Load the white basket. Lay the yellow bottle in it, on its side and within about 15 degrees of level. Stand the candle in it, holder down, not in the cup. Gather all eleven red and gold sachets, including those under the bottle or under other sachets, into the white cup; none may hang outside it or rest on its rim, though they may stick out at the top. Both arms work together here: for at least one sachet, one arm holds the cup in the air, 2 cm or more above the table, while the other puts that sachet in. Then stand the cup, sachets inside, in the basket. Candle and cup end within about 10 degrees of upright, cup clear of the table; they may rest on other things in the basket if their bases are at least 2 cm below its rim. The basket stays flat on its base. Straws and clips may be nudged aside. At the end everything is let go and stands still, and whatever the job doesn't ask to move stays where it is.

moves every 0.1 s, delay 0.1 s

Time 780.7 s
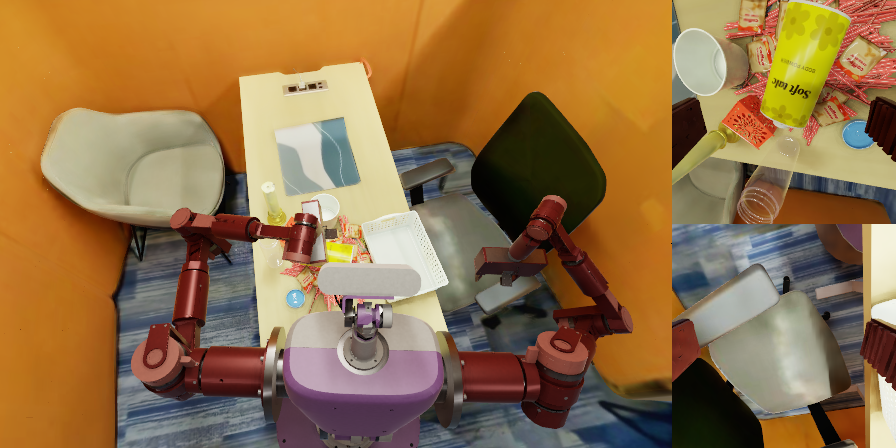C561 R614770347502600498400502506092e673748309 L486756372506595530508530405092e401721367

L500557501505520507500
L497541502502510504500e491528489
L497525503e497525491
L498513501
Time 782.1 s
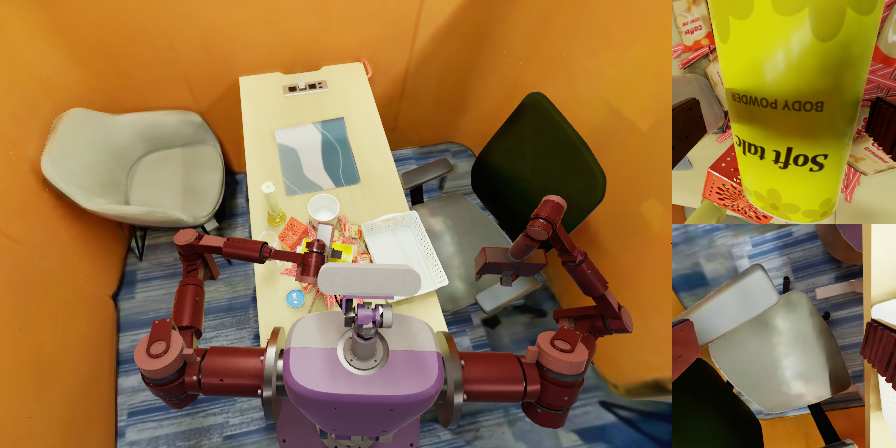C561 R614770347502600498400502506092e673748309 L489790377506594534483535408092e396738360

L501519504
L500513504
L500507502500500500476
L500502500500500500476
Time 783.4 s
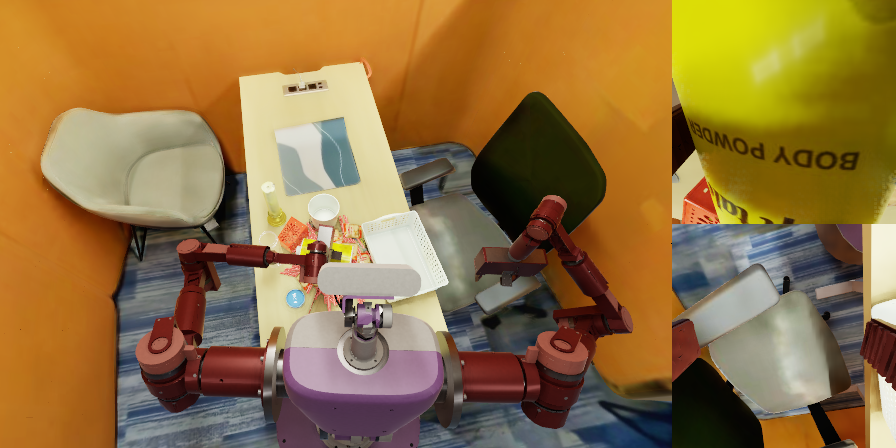C561 R614770347502600498400502506092e673748309 L489796379506594533484534407088e396745357

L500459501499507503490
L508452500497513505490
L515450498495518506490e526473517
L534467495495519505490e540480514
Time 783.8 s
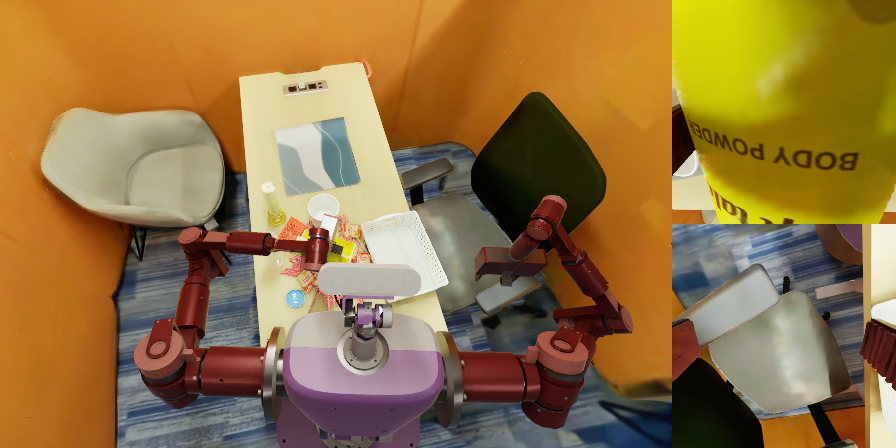C561 R614770347502600498400502506092e673748309 L490779378504596528467528410082e402736362

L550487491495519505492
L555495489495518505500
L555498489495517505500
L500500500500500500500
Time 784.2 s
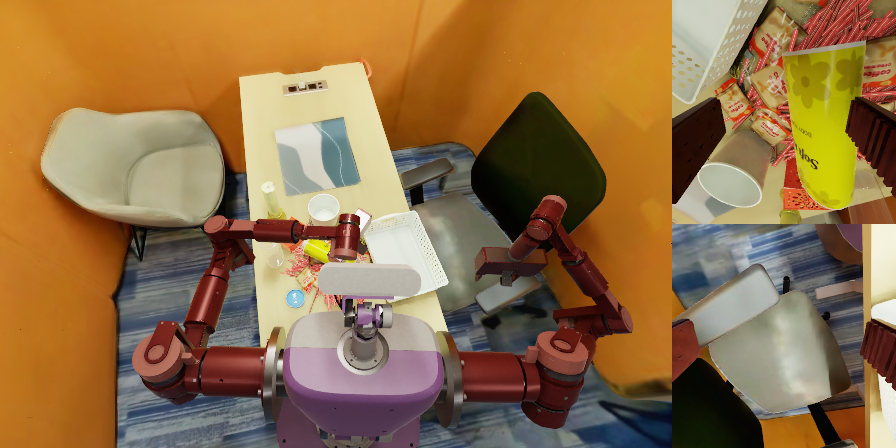C561 R614770347502600498400502506092e673748309 L510773374503598520441518421069e420728366

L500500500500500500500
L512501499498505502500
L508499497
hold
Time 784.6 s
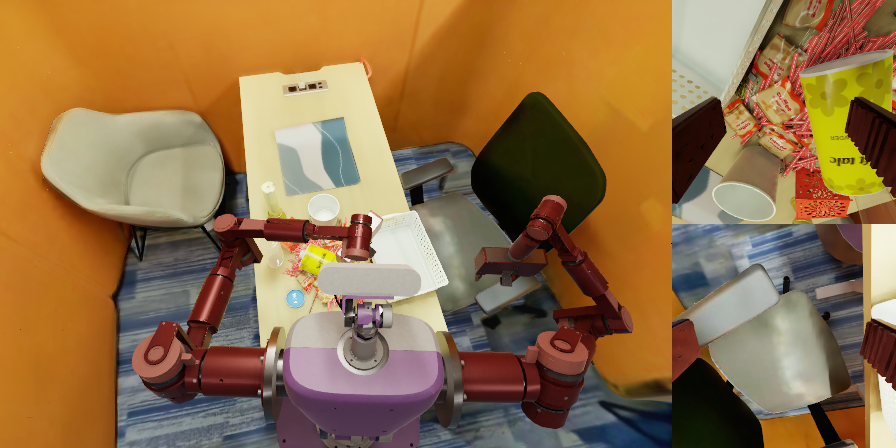C561 R614770347502600498400502506092e673748309 L514773373503598518438516423069e426727366

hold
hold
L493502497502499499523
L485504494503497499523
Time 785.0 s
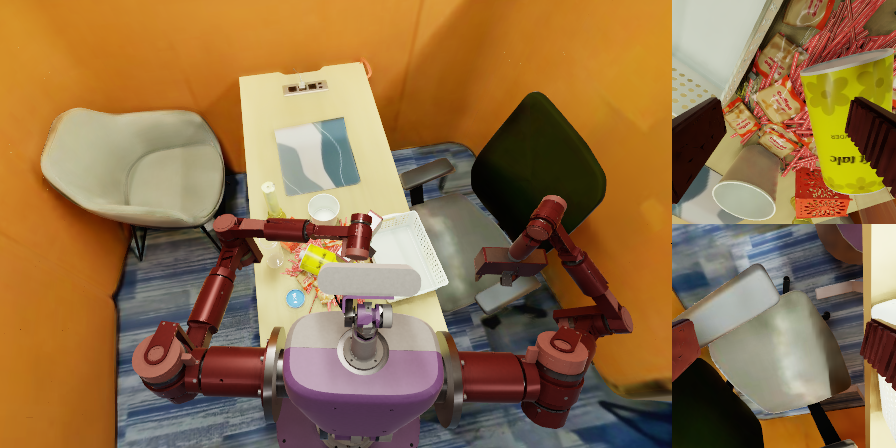C561 R614770347502600498400502506092e673748309 L513773373504598519439517423078e424727366

L467508490506493497505
L452512485509490495500
L447514483509489494500
L447515483509489494500
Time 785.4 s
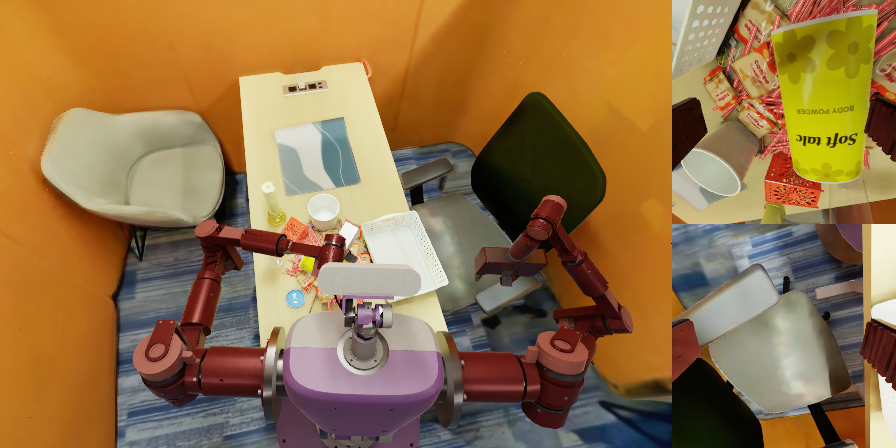C561 R614770347502600498400502506092e673748309 L498775369507595530450530419092e411735363

L467517490506492496500
L487518496504495497500e500569459
L496511498502498498500e508556467
L500506495
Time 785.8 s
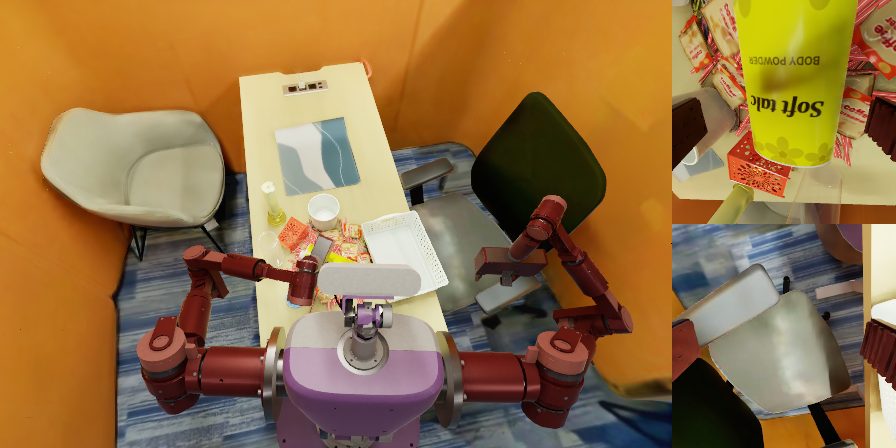C561 R614770347502600498400502506092e673748309 L485782366508592539461539417092e399751353

hold
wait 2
L502506504
L504513508500500499500
L505523512
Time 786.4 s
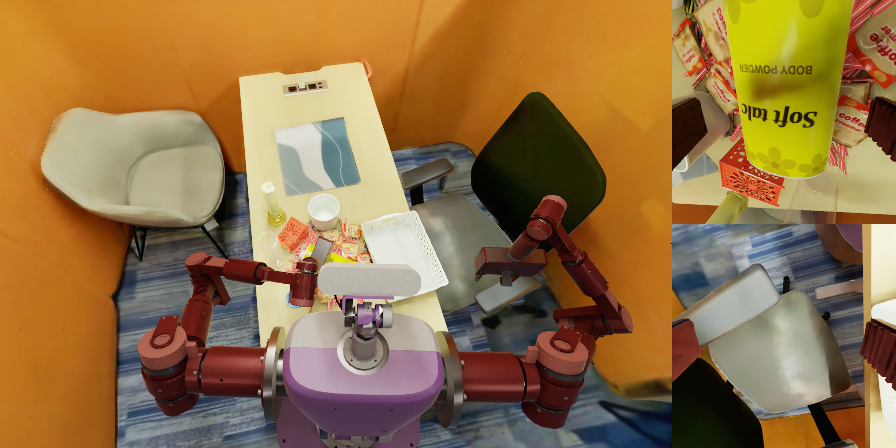C561 R614770347502600498400502506092e673748309 L486784366510591539462540417092e399756350

L505531516499499499500e493515486
L502525512e496515486
L501517506
L501513504
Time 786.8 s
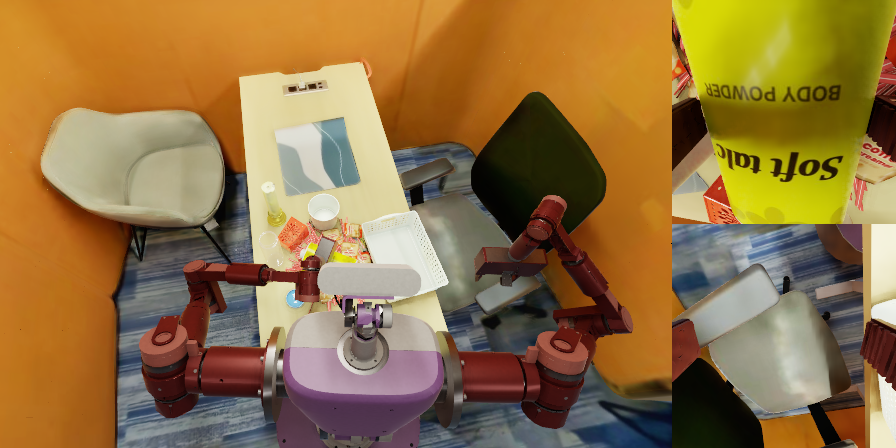C561 R614770347502600498400502506092e673748309 L488795372511592539463540416092e397760346

L501510504
L500506502500500500468
L500502500500500500468e503509493
L500500500500500500470e504510492
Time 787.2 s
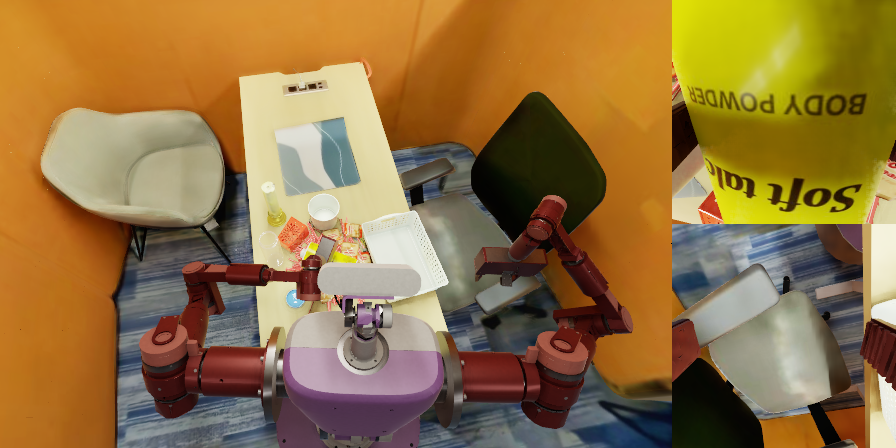C561 R614770347502600498400502506092e673748309 L489797373511591539463540416090e396761345

L500501499500500500471
L500501500500500500471
hold
hold
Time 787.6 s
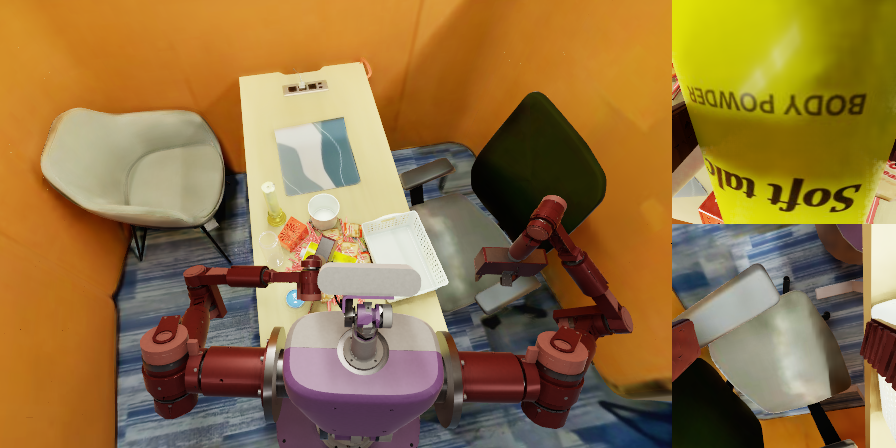C561 R614770347502600498400502506092e673748309 L489798373511591539463540416090e397763344

hold
L500493500
L500486500
L500472500499503502490
L500459501498506503490
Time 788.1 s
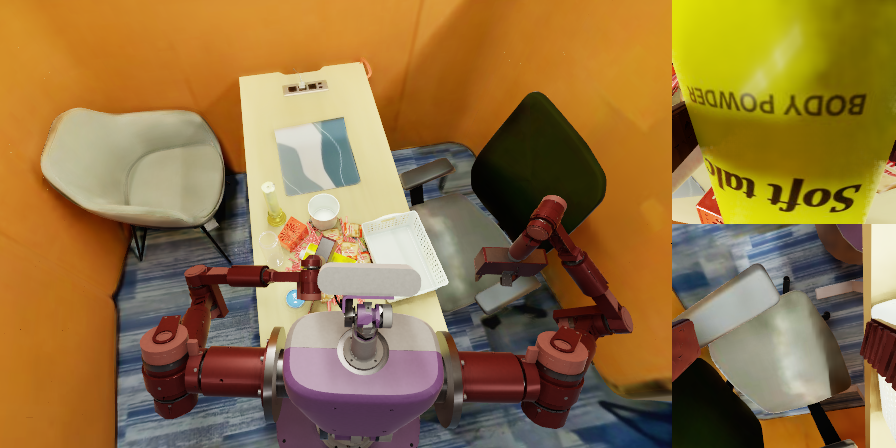C561 R614770347502600498400502506092e673748309 L487793372509593537460537416090e400761346

L503449502497510504490e523480522
L505445501496513505490e527472525
L524458499494515506490
L542472499494517507490
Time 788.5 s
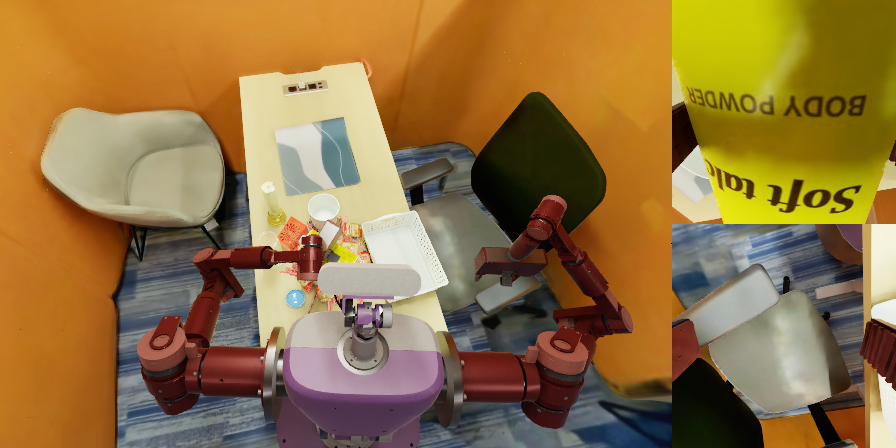C561 R614770347502600498400502506092e673748309 L490775372508595530445529422090e409752354

L552489498494516505490
L555502498495514504490
L555507497495514504490e541472509
L555507497494514504490e541468507
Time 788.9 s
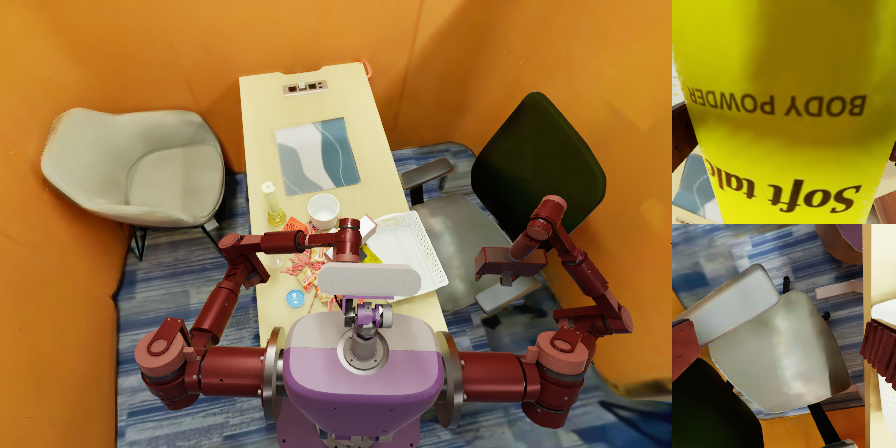C561 R614770347502600498400502506092e673748309 L515773370505598518423515438090e431740359

L554505500495513504490
L556505498495513503490
L553513497494515503490
L548520497493516503490e540473492
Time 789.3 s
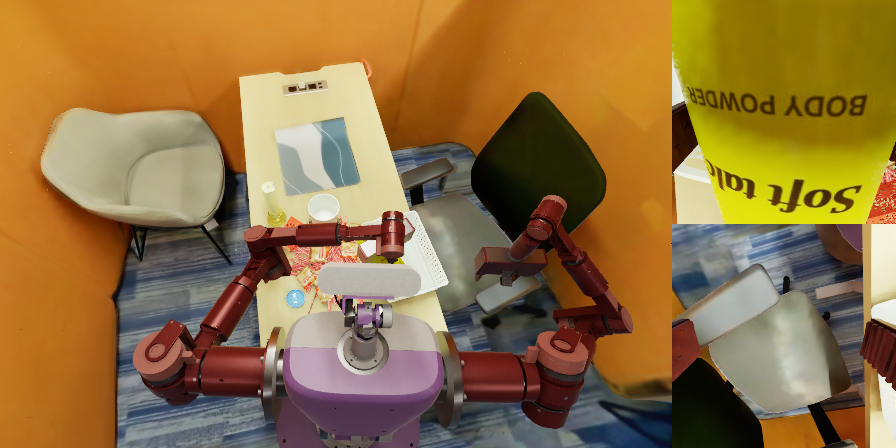C561 R614770347502600498400502506092e673748309 L535776369502599510412507453090e447730359

L528536497493514502490e521486495
L509548500495514502490
L502543500497507501490
L501534499
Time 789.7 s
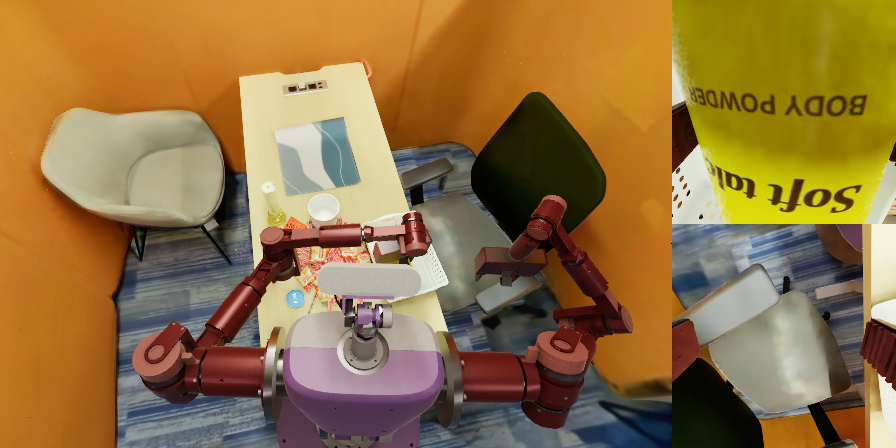C561 R614770347502600498400502506092e673748309 L545794368500600501404500473090e456727356

L500523499e497503500
L500515500e497497503
L500506501
hold
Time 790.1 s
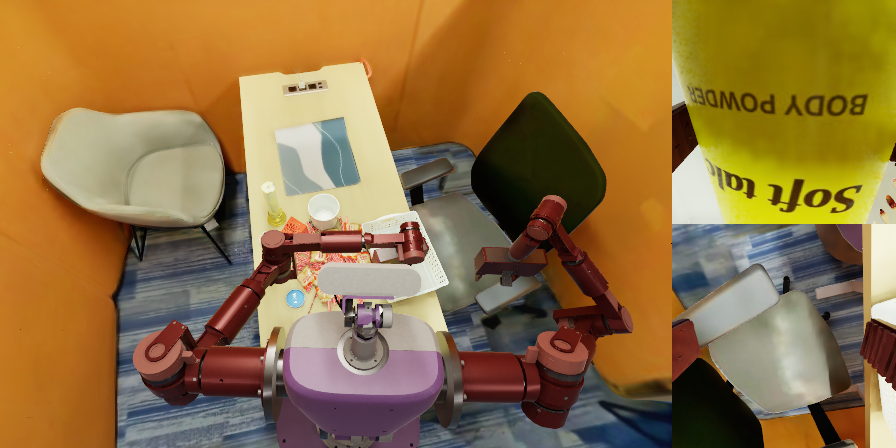C561 R614770347502600498400502506092e673748309 L546801367500600501404500473090e456730355

hold
hold
L500500500500500500514
hold
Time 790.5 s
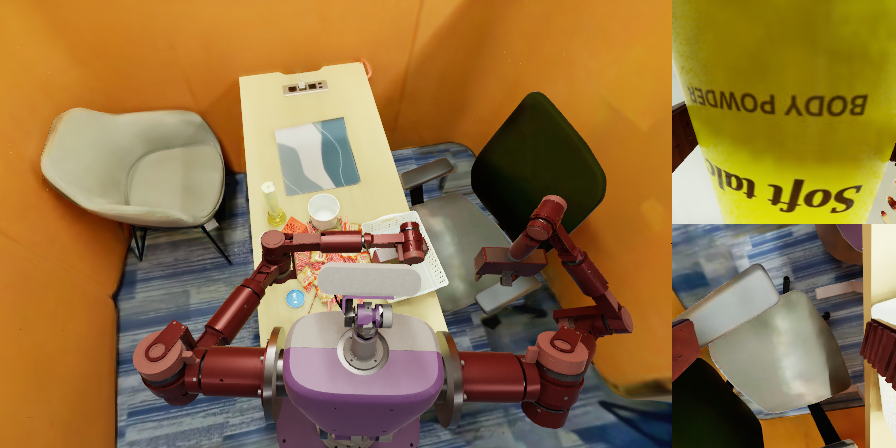C561 R614770347502600498400502506092e673748309 L546801367500600501404500473090e456730355

L500492500
L500484501
L501466501501506499500e496474510
L500451500501512498500e493465513
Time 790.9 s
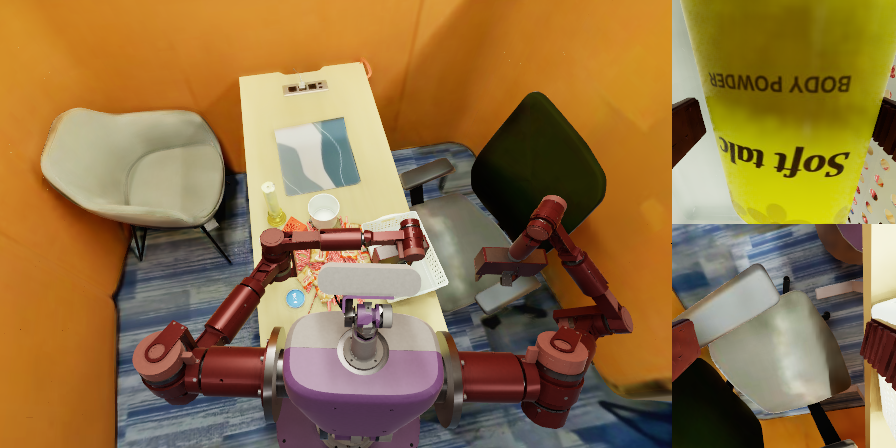C561 R614770347502600498400502506092e673748309 L546793367501600501403501476093e454725357

L495445500504525495500
L491445497506536493500
L472468488508538494489
L455491480509538494490
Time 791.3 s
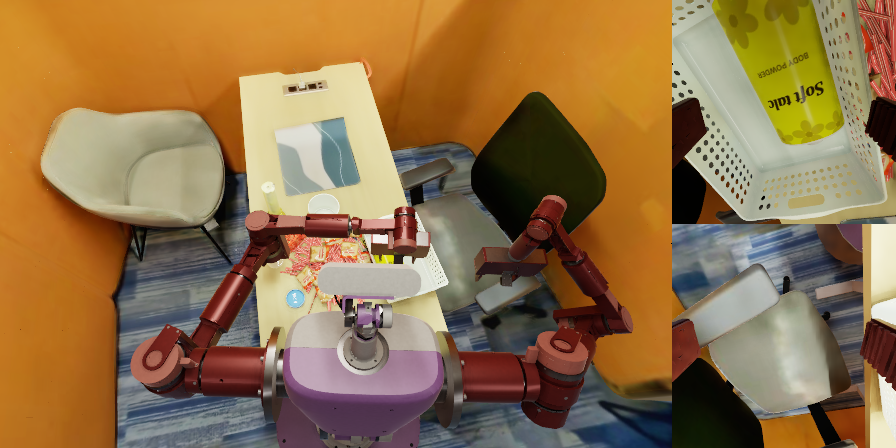C561 R614770347502600498400502506092e673748309 L542774366510599505402509518089e446716363

L449508478509537495500e431511511
L450517478510537496500e432514504
L468537486512537497500
L486554495513536497500
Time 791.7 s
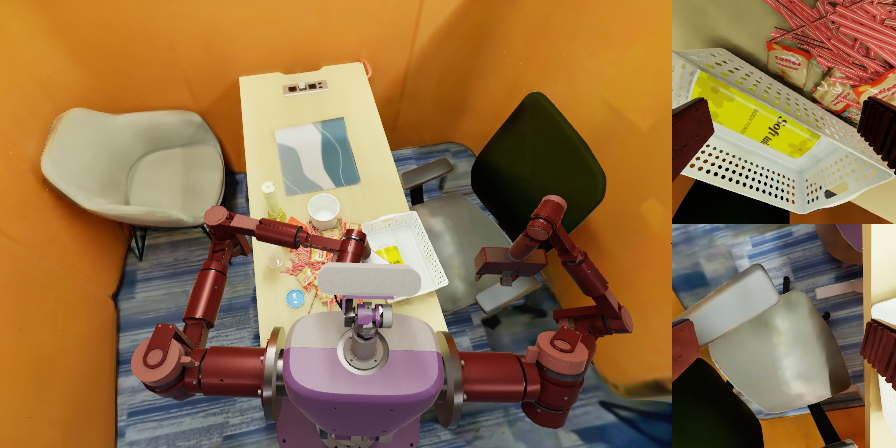C561 R614770347502600498400502506092e673748309 L523778358522597511431508572083e420721368

L500554499508523498500
L510548502504510499500
L512533501502505500500
L508520501e507516494
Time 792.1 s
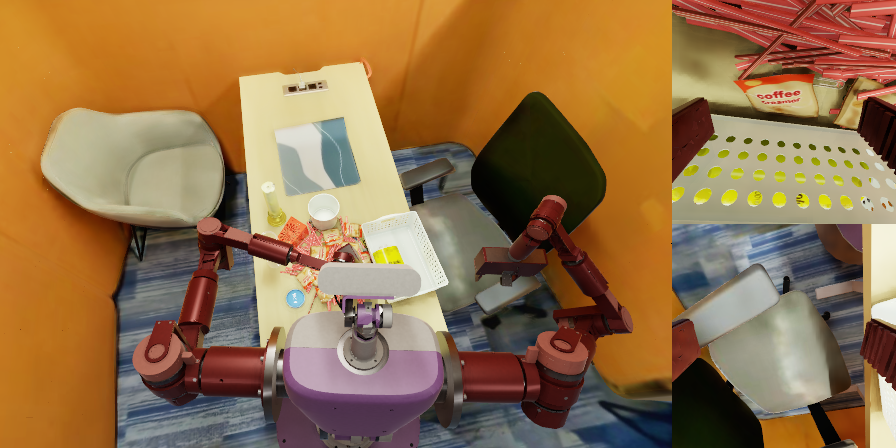C561 R614770347502600498400502506092e673748309 L524801357528595514456500590083e412731365

L505509501e503511496
L501503499
hold
hold
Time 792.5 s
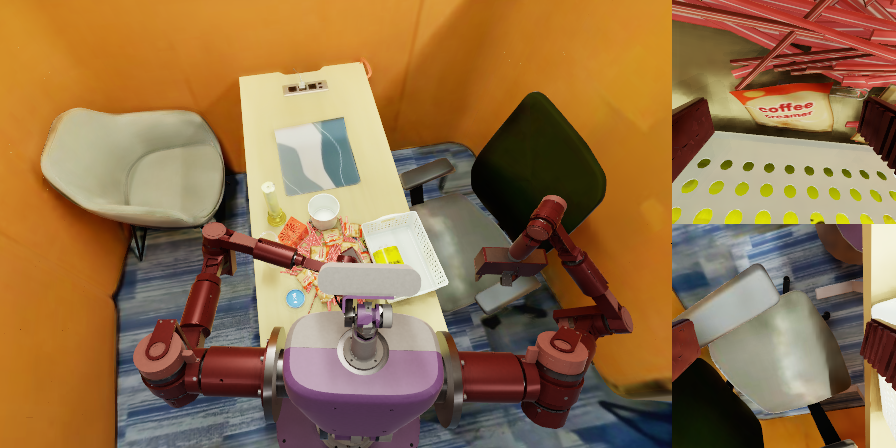C561 R614770347502600498400502506092e673748309 L525803357529595514457500590083e414735363

hold
L504500503500497499500
L508500507501495498500
L506505505501497499500
L503510502
L501506501
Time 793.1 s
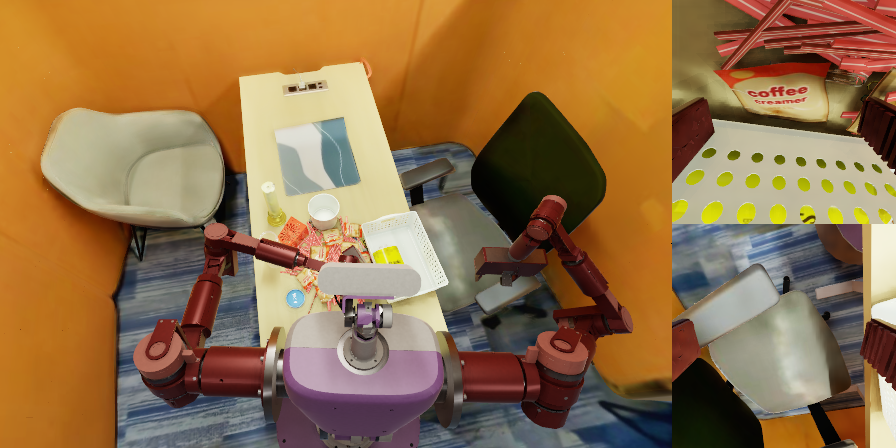C561 R614770347502600498400502506092e673748309 L527804360530594517452500588083e415735363

hold
hold
hold
L500501500500499500489
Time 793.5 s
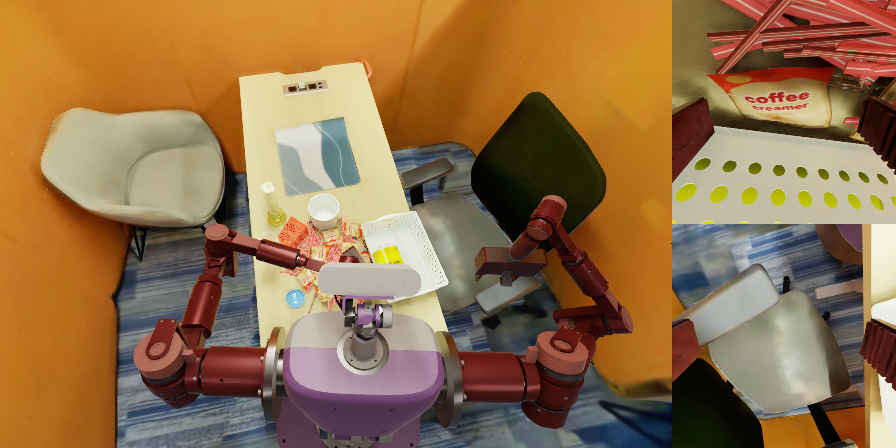C561 R614770347502600498400502506092e673748309 L527805360530594516452500588083e415736363

L501502500500499499489
L500502499
L500502500
L500503500
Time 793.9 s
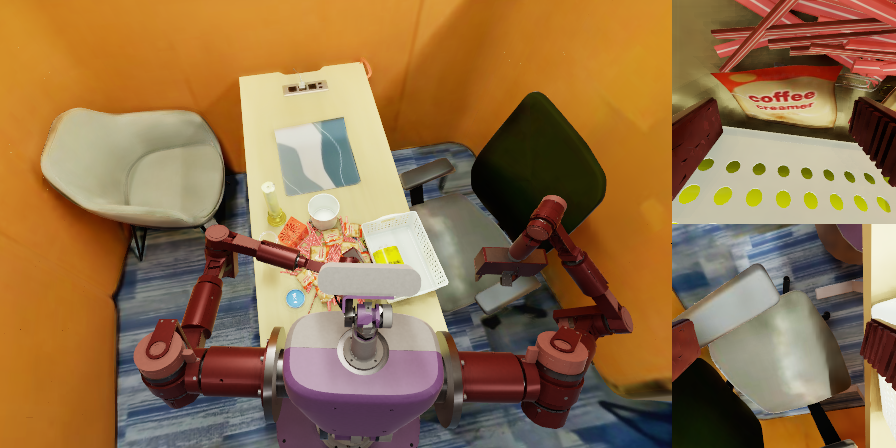C561 R614770347502600498400502506092e673748309 L528805359531594517452500588073e415737363

L500503500
L500502500
L500502500
L500503500
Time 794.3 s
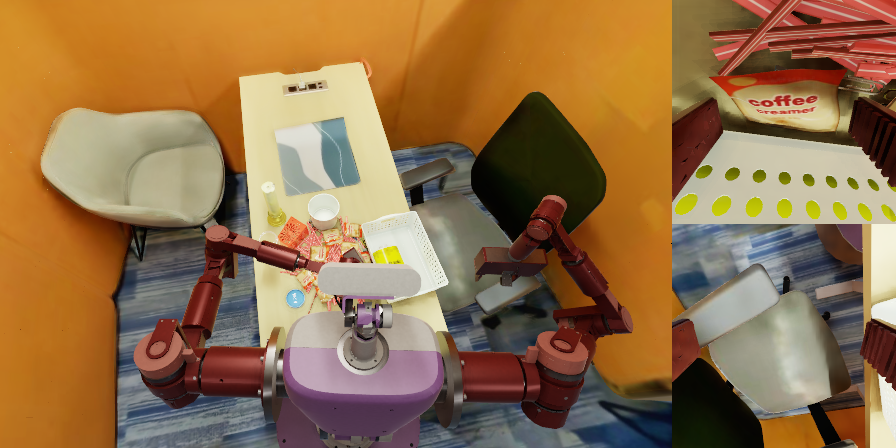C561 R614770347502600498400502506092e673748309 L528806359531594517452500588073e415737362

L500502500
L500502500
L500503500
L499503500
